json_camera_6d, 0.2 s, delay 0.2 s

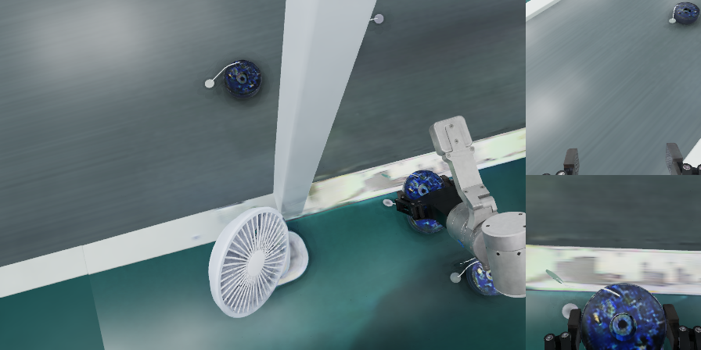R 248 24 998, -17 -27 95, 94 -33 7, 64. L -392 54 853, 37 -58 73, 88 46 -9, 71. Camera 1054, 0 -22 -98
{"right": {"position": [0.248, 0.024, 0.998], "rotation": [-0.289, -0.905, -0.312, 0.942, -0.327, 0.075], "gripper": 0.064}, "left": {"position": [-0.392, 0.054, 0.853], "rotation": [0.277, -0.679, -0.680, 0.885, 0.456, -0.095], "gripper": 0.071}}

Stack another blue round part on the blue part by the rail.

{"right": {"position": [0.261, 0.047, 1.012], "rotation": [-0.291, -0.905, -0.311, 0.941, -0.329, 0.076], "gripper": 0.053}, "left": {"position": [-0.392, 0.054, 0.853], "rotation": [0.277, -0.679, -0.680, 0.885, 0.456, -0.095], "gripper": 0.071}}
